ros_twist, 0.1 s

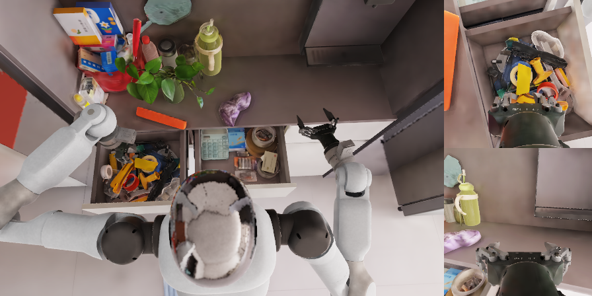R 426 -360 102, 94 22 -27, 23 -97 0, 102. L 320 316 6, -1 -6 -100, -97 23 -1, 51. Camera -42 -12 1036, 34 -1 -94, -5 -100 0

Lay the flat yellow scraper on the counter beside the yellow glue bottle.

right_twist: {linear: {x: 0.000, y: 0.000, z: 0.000}, angular: {x: 0.00, y: 0.00, z: 0.00}}
right_gripper: {position: 0.102}
left_twist: {linear: {x: -0.026, y: 0.002, z: -0.027}, angular: {x: 0.18, y: -0.02, z: -0.12}}
left_gripper: {position: 0.051}
